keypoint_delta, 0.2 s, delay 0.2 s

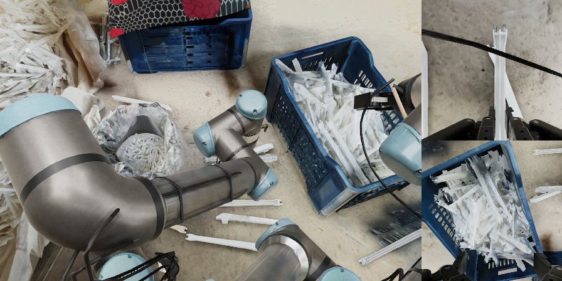R 368 551 380, 5 88 47, -100 2 5, 88. L 96 905 417, 0 100 0, 0 0 100, 15. Camera 963, 0 88 47, 100 0 0

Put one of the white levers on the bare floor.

L465512613495501484507501516
